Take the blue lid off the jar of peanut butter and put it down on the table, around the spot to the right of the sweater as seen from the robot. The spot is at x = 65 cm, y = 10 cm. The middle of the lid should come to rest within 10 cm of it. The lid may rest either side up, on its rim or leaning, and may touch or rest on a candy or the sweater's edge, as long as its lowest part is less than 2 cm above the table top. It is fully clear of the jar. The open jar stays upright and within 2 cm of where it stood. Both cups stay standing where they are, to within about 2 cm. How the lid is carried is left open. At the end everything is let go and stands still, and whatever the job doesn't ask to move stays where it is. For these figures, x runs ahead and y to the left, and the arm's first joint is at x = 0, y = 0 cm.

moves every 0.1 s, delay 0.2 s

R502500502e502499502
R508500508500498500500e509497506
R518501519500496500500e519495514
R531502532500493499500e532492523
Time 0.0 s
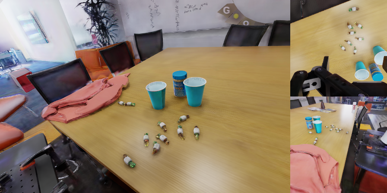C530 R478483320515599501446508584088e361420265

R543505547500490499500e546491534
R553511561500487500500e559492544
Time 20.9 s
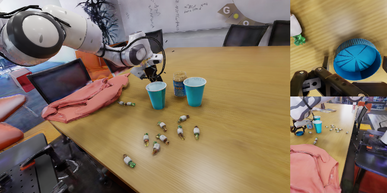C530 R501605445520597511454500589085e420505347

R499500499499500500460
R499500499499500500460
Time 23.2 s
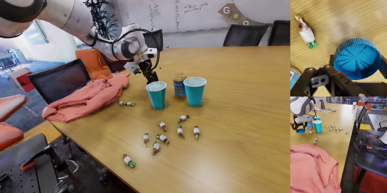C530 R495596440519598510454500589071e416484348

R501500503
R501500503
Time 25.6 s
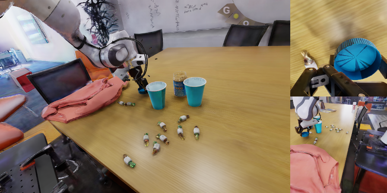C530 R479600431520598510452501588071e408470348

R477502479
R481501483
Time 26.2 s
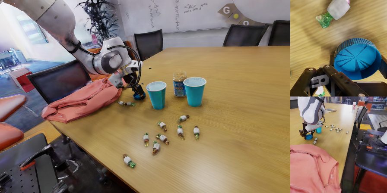C530 R473605425520598509453501588071e406468348

R487500493
R486501492
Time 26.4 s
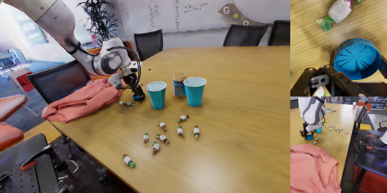C530 R473605425520598510453501588071e406468348

R486501492
R486501492
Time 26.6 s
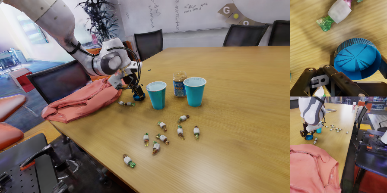C530 R473605425520597510453501588071e406468348

R486501492
R486501492
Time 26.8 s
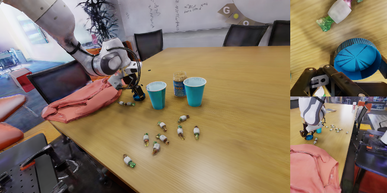C530 R473605425520597510453501588071e406468348

R486501492
R486501492
R486501492
R486501492
R486501492501501500517
R486501492501501500517
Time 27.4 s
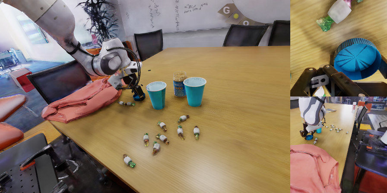C530 R473605425520597510453501588071e406468348

R486501492500501501517
R487499493500502501511
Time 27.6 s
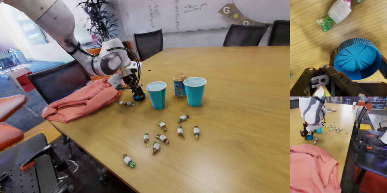C530 R473606424520597510453501588077e405468348

R489493495
R492486496
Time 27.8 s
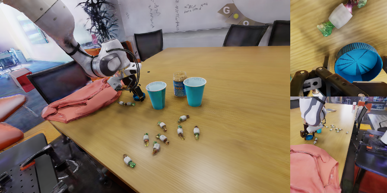C530 R471607423520598510453501588088e405468349

R494475496
R496467495
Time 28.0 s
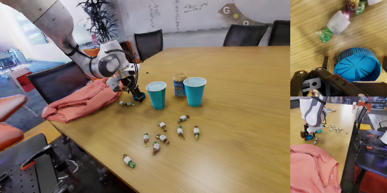C530 R470606423520598510454501589088e404467349

R496455494
R496446493
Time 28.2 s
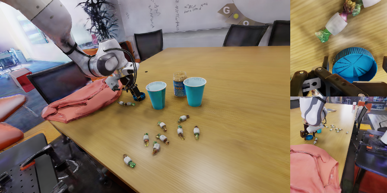C530 R469603424520597511454500589088e404465348

R495446491
R495450491
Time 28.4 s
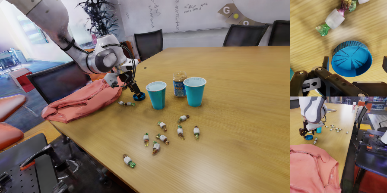C530 R469595424521597512454499589088e402459345

R496466490
R497481490
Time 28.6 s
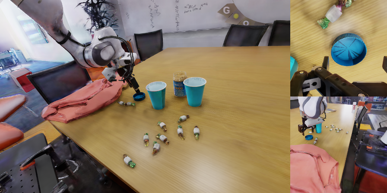C530 R469588424520597512455498589088e400455343

R499492490
R500497492497499500500
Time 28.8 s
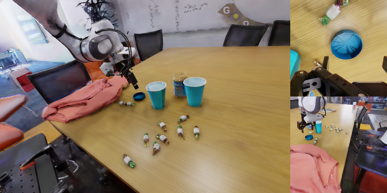C530 R468585424520597512455498589088e400453342

R501498494
R502497498
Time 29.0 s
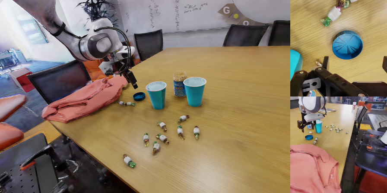C530 R468585422519598511455499589088e400452341

R501496500
R501497501
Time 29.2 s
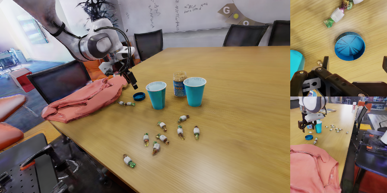C530 R468585422519598510454500589088e400452341

R500498501
hold
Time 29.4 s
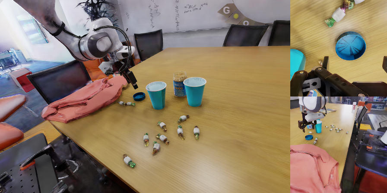C530 R468584422519598510454500589088e400451341

hold
hold
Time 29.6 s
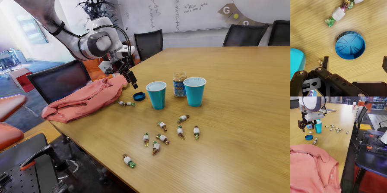C530 R468584422520598510454500589088e400451341

hold
hold
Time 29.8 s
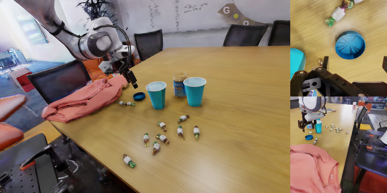C530 R468584422520598510454500589088e400451341

hold
hold
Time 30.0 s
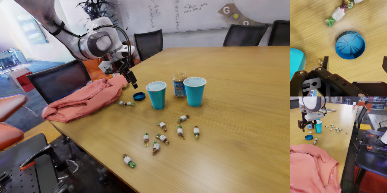C530 R468584422520598510454500589088e400451341

hold
hold
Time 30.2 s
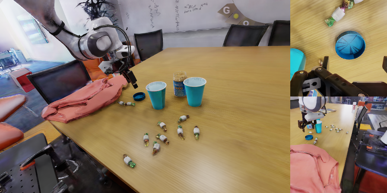C530 R468584422520598510454500589088e400451341

hold
hold
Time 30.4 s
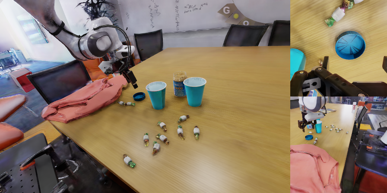C530 R468584422520598510454500589088e400451341

hold
hold
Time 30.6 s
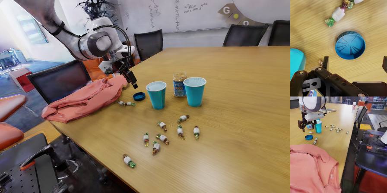C530 R468584422520598510454500589088e400451341

hold
hold
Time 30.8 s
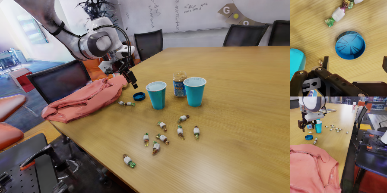C530 R468584422520598510454500589088e400451341

done
